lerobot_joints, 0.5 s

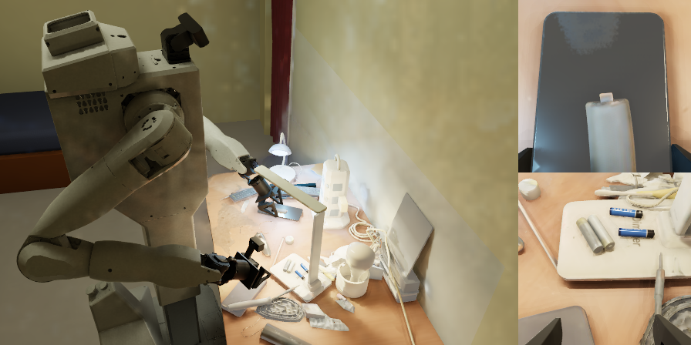R joints 59 -1 -23 133 -1 -17 35, 229 -310 114, 78 25 -58, 31 -95 0, 54. L joints 30 48 -76 -108 63 33 -25, 449 58 15, 45 -38 -81, -65 -76 0, 78. Camera -140 -1201 1141, 31 77 -56, 93 -37 0
{"right_j1.pos": 58.6, "right_j2.pos": -1.3, "right_j3.pos": -23.3, "right_j4.pos": 133.3, "right_j5.pos": -0.9, "right_j6.pos": -17.5, "right_j7.pos": 35.1, "right_grip.pos": 60, "left_j1.pos": 29.9, "left_j2.pos": 48.2, "left_j3.pos": -75.7, "left_j4.pos": -108.3, "left_j5.pos": 63.0, "left_j6.pos": 32.7, "left_j7.pos": -25.4, "left_grip.pos": 86}

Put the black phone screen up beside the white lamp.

{"right_j1.pos": 58.6, "right_j2.pos": -1.3, "right_j3.pos": -23.3, "right_j4.pos": 133.3, "right_j5.pos": -0.9, "right_j6.pos": -17.5, "right_j7.pos": 35.1, "right_grip.pos": 60, "left_j1.pos": 26.7, "left_j2.pos": 55.9, "left_j3.pos": -73.1, "left_j4.pos": -118.9, "left_j5.pos": 68.2, "left_j6.pos": 32.8, "left_j7.pos": -32.4, "left_grip.pos": 73}
